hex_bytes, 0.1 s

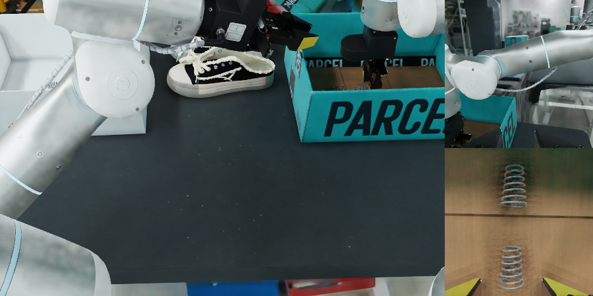R 373 793 897, 9 100 0, -4 0 100, 43. L 134 447 621, 91 34 22, 23 1 -97, 25. Camera 813, 0 75 66, 100 -1 0

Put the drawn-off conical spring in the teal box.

7F580877E8008008007B5800800800800800800B66
